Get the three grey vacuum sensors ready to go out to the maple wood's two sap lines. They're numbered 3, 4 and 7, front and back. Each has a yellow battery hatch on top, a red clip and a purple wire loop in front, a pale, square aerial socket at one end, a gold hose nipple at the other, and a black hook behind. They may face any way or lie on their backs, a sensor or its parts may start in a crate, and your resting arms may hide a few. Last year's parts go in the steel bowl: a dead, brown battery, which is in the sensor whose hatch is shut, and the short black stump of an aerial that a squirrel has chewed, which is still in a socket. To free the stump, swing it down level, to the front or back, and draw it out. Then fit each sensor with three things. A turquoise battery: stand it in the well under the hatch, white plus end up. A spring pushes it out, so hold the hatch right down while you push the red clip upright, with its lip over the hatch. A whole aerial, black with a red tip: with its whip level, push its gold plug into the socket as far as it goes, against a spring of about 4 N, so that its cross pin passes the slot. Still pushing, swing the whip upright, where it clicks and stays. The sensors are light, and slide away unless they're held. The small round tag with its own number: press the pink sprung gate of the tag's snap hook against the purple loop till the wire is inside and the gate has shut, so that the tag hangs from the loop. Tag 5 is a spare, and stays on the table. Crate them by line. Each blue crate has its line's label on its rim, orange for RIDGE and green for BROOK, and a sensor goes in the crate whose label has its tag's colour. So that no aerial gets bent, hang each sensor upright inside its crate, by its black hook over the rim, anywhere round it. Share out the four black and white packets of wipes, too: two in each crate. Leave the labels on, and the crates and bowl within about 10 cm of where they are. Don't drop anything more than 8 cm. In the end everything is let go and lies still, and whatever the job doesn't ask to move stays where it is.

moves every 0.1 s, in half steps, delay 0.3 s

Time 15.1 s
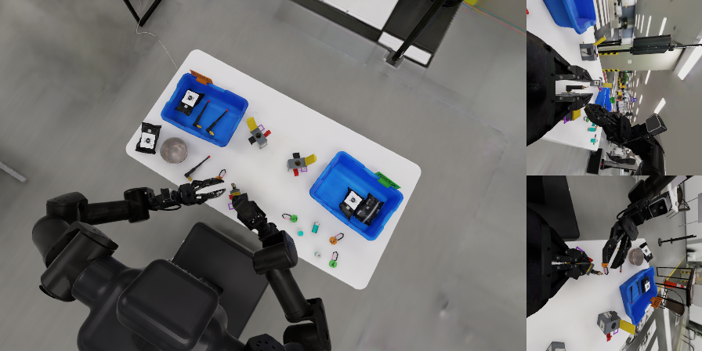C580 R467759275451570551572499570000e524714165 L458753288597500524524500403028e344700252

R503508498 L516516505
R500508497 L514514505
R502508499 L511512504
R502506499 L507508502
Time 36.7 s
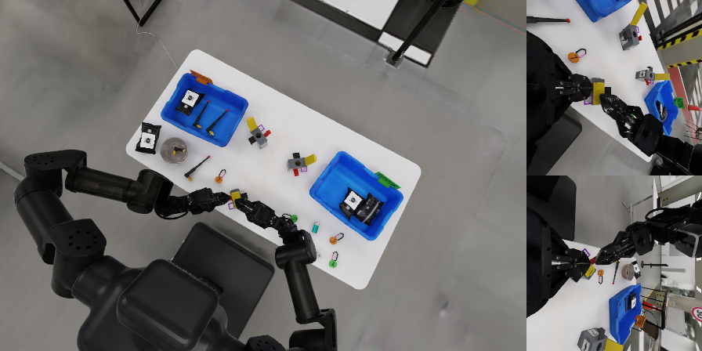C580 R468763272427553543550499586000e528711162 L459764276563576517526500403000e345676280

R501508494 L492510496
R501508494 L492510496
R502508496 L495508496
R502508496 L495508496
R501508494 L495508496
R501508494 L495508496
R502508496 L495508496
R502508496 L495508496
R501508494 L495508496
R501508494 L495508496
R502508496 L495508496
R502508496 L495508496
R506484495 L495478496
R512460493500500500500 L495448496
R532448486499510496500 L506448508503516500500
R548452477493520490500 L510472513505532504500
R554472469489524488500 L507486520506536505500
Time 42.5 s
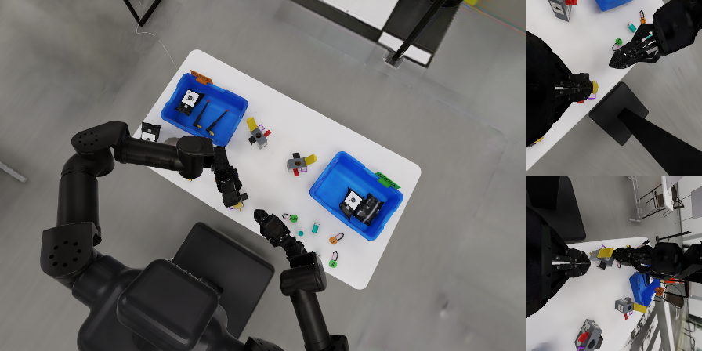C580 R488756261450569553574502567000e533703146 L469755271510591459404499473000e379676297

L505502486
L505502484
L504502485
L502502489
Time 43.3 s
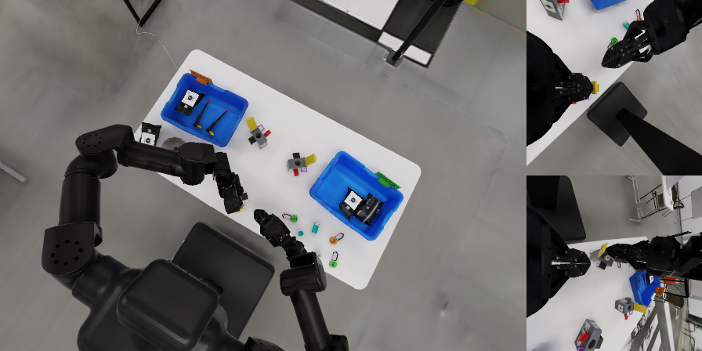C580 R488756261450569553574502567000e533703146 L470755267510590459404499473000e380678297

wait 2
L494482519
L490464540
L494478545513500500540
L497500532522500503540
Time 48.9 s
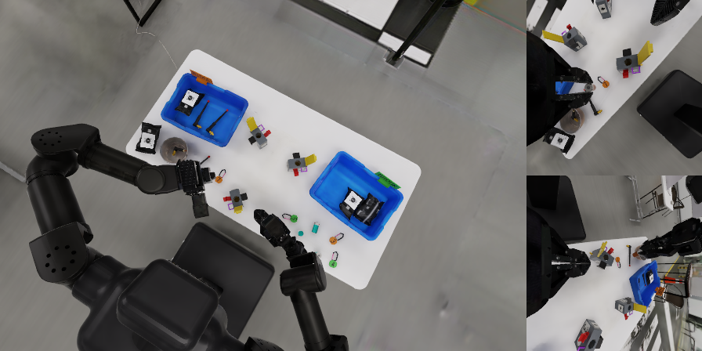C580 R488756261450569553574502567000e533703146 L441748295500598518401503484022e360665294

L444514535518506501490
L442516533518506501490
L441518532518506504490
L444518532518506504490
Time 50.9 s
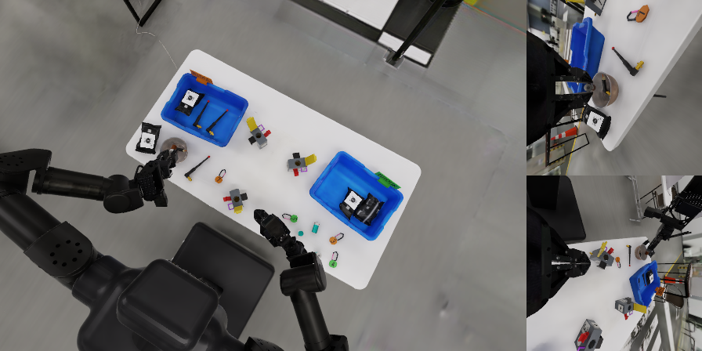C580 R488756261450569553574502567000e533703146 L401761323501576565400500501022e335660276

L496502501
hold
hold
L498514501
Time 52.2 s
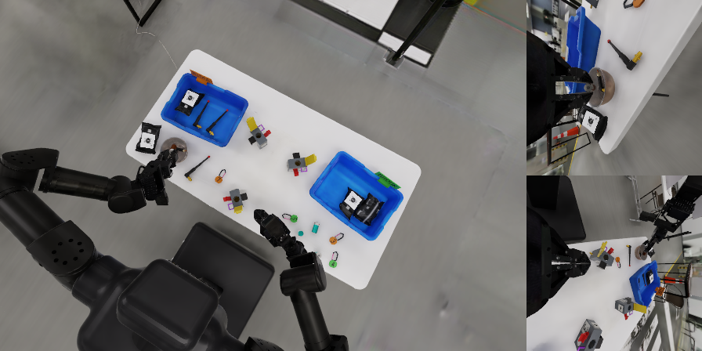C580 R488756261450569553574502567000e533703146 L399767325501574567400500501022e338663278

L497506500500500500514
L502502499500500500513
L502500499500500500511
hold
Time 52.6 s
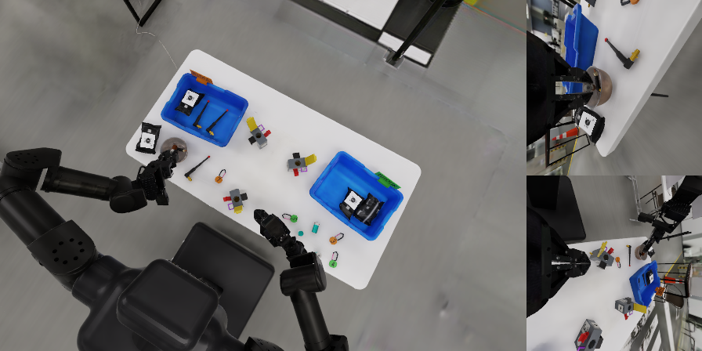C580 R488756261450569553574502567000e533703146 L399770325502575567400501502022e339664279

hold
hold
hold
hold
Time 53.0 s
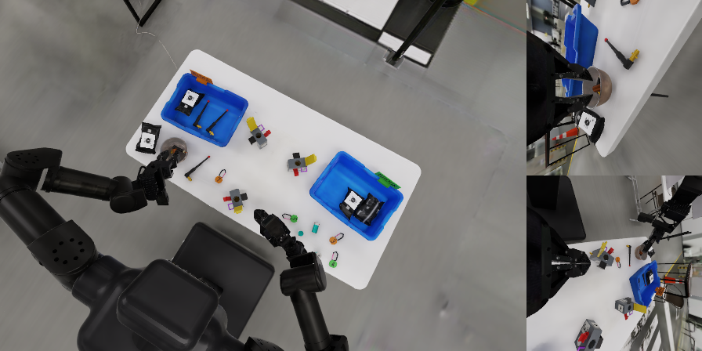C580 R488756261450569553574502567000e533703146 L399770325502575567400501502033e339664279

hold
hold
hold
hold
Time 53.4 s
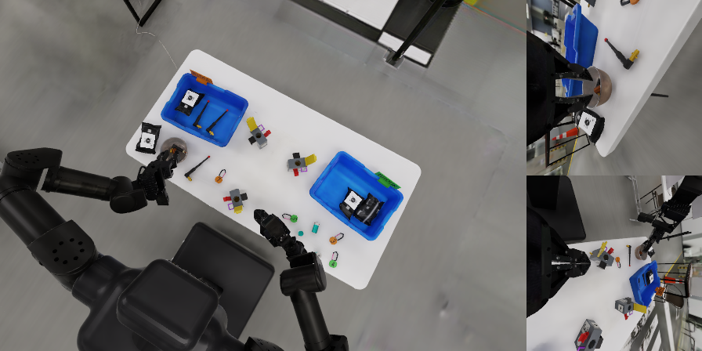C580 R488756261450569553574502567000e533702146 L399770325502575567400501502034e338664278

R523504488499494496540 L500472490
R548506477498488494540 L500444480
R567510472497488492536 L503458490
R565508474497488492518 L506484501
R564508472495488494507 L501496504
R562508473497488492500 L501498504
R565508474497488492500 L501498504
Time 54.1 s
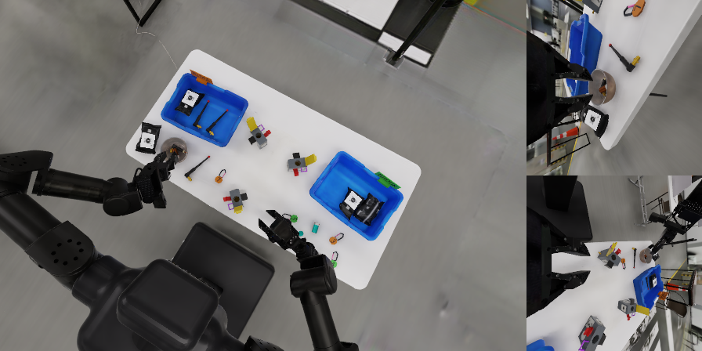C580 R496757256448571548568501573039e538696144 L399763322502575566400501502034e335661276

R564510472496488491500 L500498503
R565512474496490491500 L500498503
R562510473497488492500
R564512472497488492500
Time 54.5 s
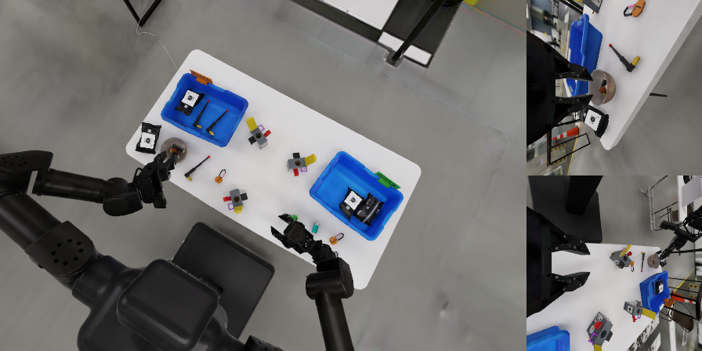C580 R508759250447575540561500579043e543690142 L399763322502575566400501502034e335661276

R565514474497488492500
R539510486496494495500
R533512488498496497500
R533514480498492497500
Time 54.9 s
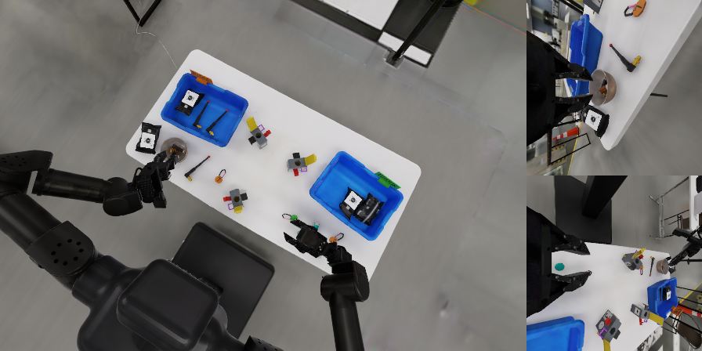C580 R520761245447578534553499585043e546685142 L399763322502575566400501502034e335661276

R538516481496494495500
R523508490
R517510492499496498500
R517512490498494497500
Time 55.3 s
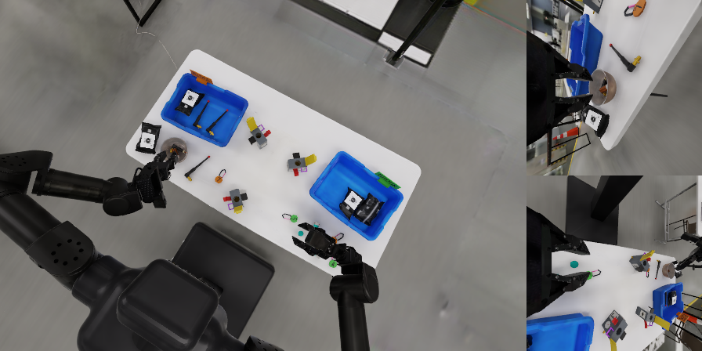C580 R527763242448580530549499587043e547684143 L399763322502575566400501502034e335661276

R516514491
R512510493499498498500
R512512493499496498500
R511510494
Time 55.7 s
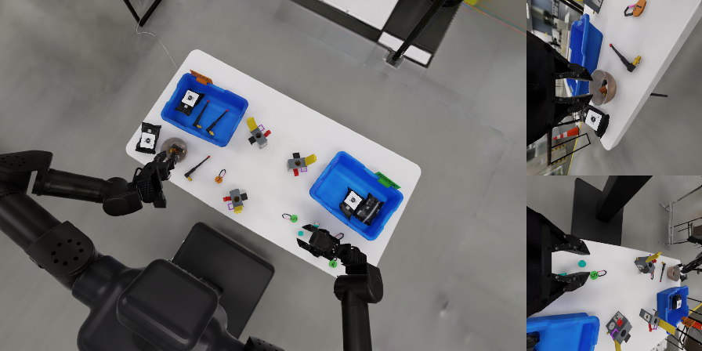C580 R531765240449581527546499589043e547684144 L399763322502575567400501502034e335661276

R511510494499498498500
R510508493
R505504496
R500504497
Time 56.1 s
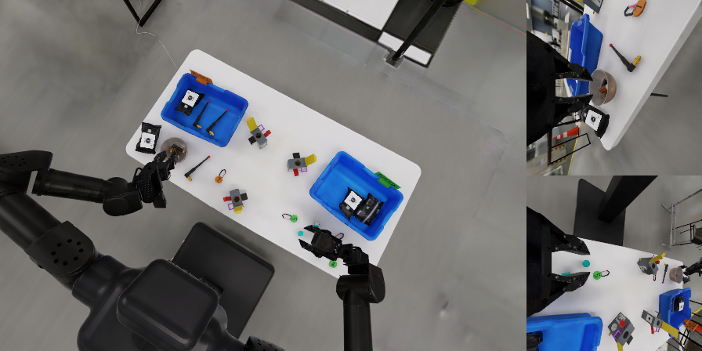C580 R533767239449582526544499590043e547685144 L399763322502575567400501502034e335661276

R500502497
hold
R497518500
R494530502498498501500
R494524502
R500518503
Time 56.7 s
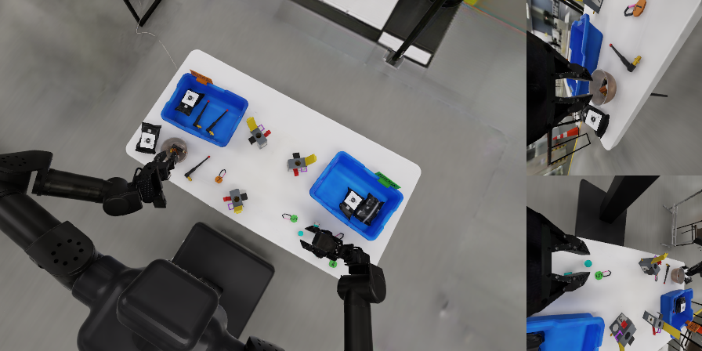C580 R534768238449582526544499590043e547685145 L399763322502575567400501502034e335661276

R498520501
R496520501
R497516502
R500512503
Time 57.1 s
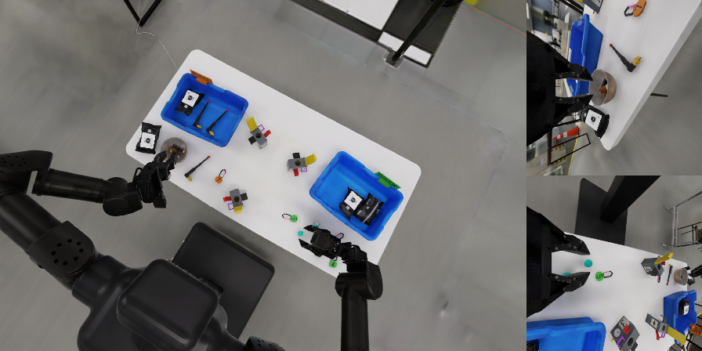C580 R533772239448582525543500590043e546688147 L399763322502575567400501502034e335661276

R497512502
R497514502
R497512502
R500506500500500500460
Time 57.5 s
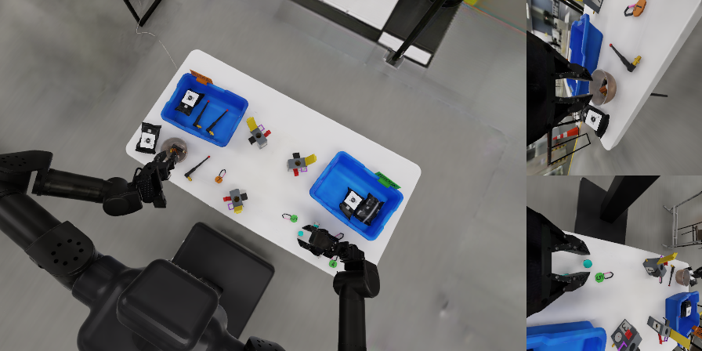C580 R533775239448582524543500590043e545690148 L399763322502575567400501502034e335661276

R501502502500500500460
R501502502500500500468
R500502500500500500479
R499502498500498500479
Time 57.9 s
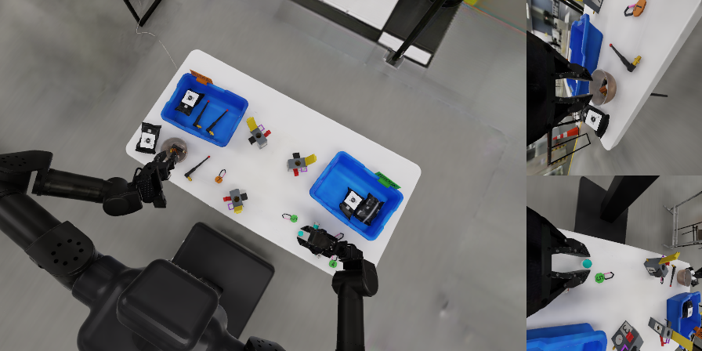C580 R532777239448582524543500590027e544691148 L399763322502575567400501502034e335661276

R499502498500498500479
hold
hold
hold
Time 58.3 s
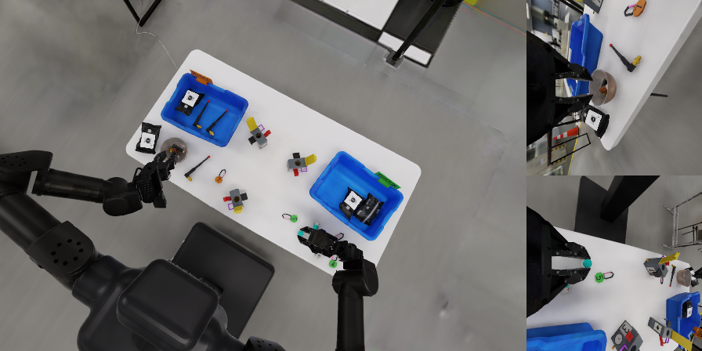C580 R532777240448582525543500590022e545691148 L399763322502575567400501502034e335661276

hold
R499470498502500499490
R499440498
R496444508517490492490
R486470511528480487490
R476486505526478485490
R479486508527478482490
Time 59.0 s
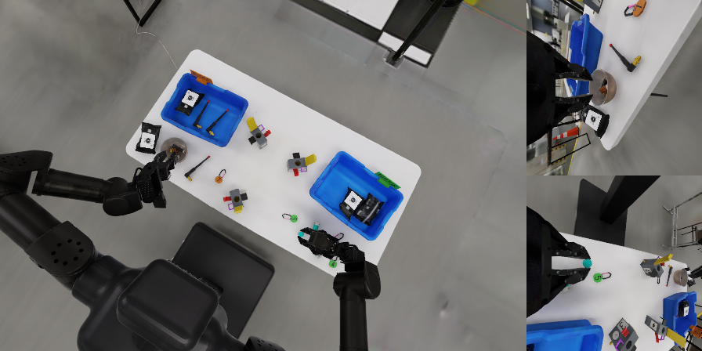C580 R532771239449582526541497591022e546688146 L399763322502575567400501502034e335661276

R479486508527478482490
R478488507525478484490
R476490508525478484490
R477490510526478481490
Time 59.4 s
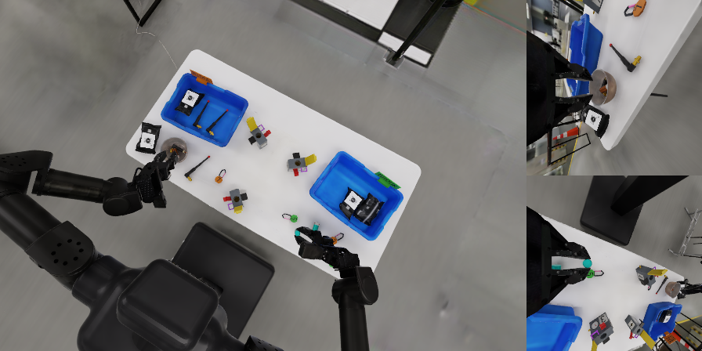C580 R528768241454582534525475594022e547684142 L399763322502575567400501502034e335661276

R477490510526478481490
R474490509524478482490
R476492508523480480490
R474492509523480478490
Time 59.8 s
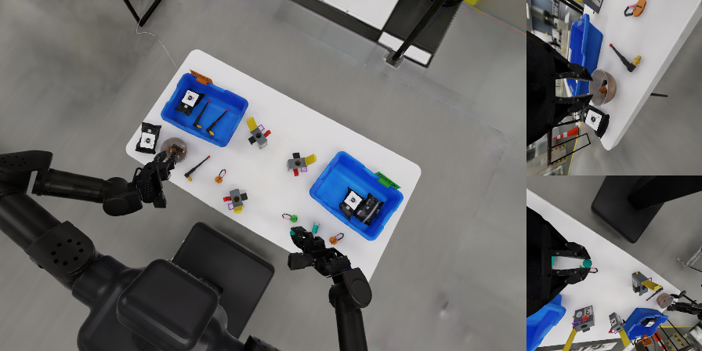C580 R523767243460581542504456590022e547681139 L399763322502575567400501502034e335661276

R473494508523478478490
R472494509522478479490
R473496508520480477490
R473496508520480477490
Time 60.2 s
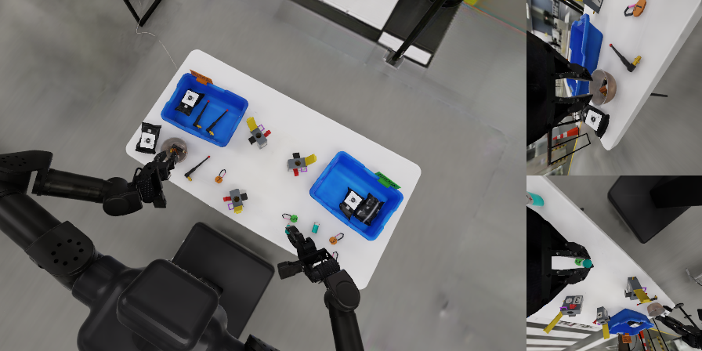C580 R518767244466580550482442580022e547680137 L399763322502575567400501502034e335661276

R472496506520480477490
R470498507519480476490
R469498506518480477490
R469498508518482477490
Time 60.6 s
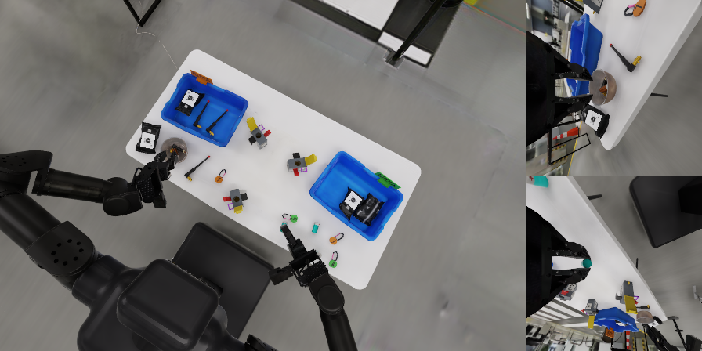C580 R514767246472577557460436566022e546680136 L399763322502575567400501502034e335661276

R472500509518482474490
R468500507516480475490
R469500506516482475490
R472500509517482472490
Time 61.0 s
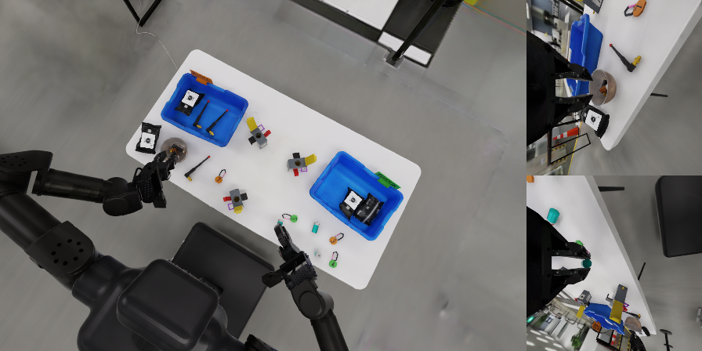C580 R509767248479574564438439550022e544681134 L399763322502575567400501502034e335661276

R468502507515482474490
R473504508514484472490
R474506505512484473490
R472506506512484473490
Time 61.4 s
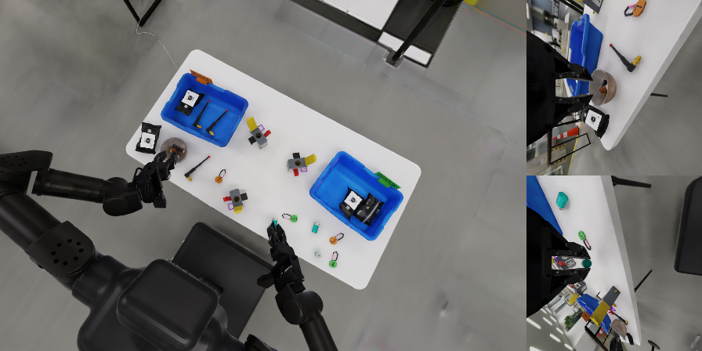C580 R504768249485570570420450533022e541685133 L399763322502575567400501502034e335661276

R475506506513484470490
R475508506512486469490
R485506504505492484490
R487506502503494488490
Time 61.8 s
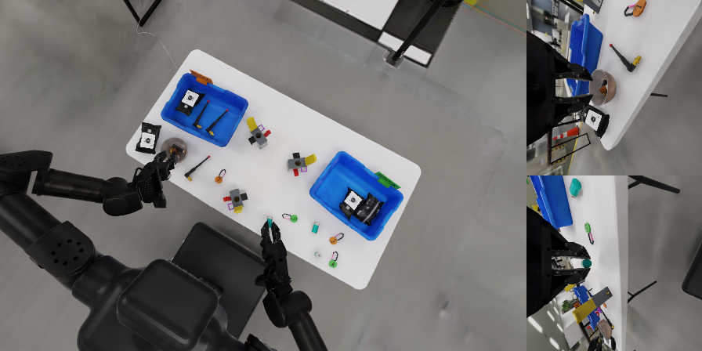C580 R499769251492565576407467518022e537690133 L399763322502575567400501502034e335661276

R493504508507492480490
R485508504506490481490
R490508503506492481490
R491508504506492481490
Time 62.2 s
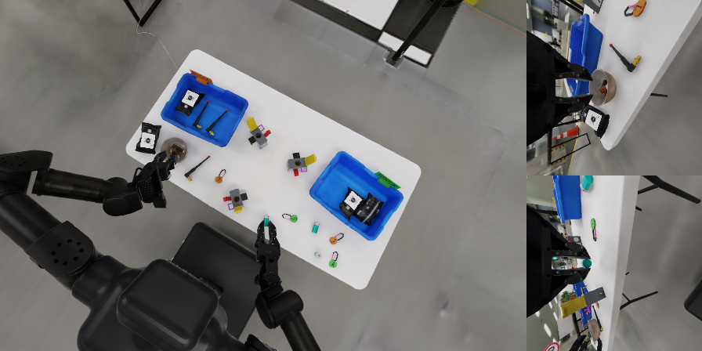C580 R496771251497562579402482510022e534694133 L399763322502575567400501502034e335661276

R488510504506492481490
R495506504504496485490
R498502501
R502498503
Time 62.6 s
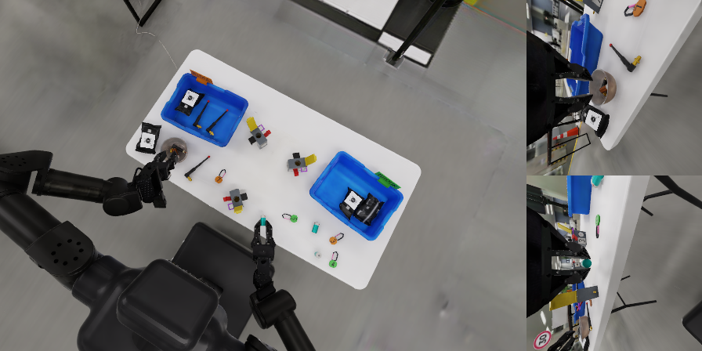C580 R494773252501558582400499502022e532697134 L399763322502575567400501502034e335661276

R502498503
R502498503
R502498503
R502498503
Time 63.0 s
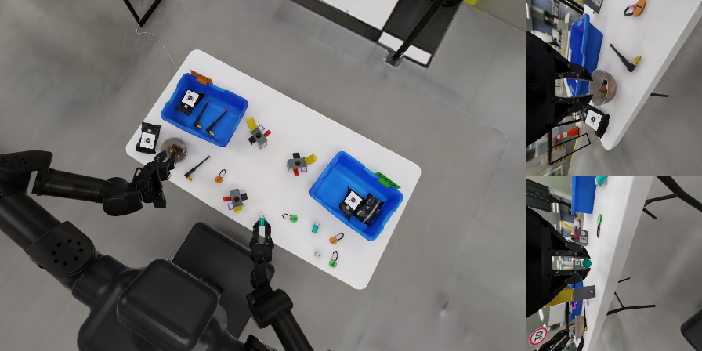C580 R493774252502558582400501502022e531698134 L399763322502575567400501502034e335661276

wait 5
R500510500
R500520500
R500524497
R498520497501498502490
R499516498
R498514497
